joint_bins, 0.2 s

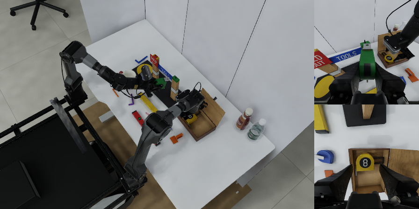R joints 12 112 -87 8 62 -83, 405 -214 71, 12 14 -98, 99 -3 11, 72. L joints -65 97 -69 78 43 -92, 327 -34 189, 85 -27 -45, -33 -94 -7, 30. Camera -151 -672 1291, 31 42 -85, 81 -59 0

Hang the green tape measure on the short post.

128 128 128 128 128 128 184 121 150 99 120 155 118 0
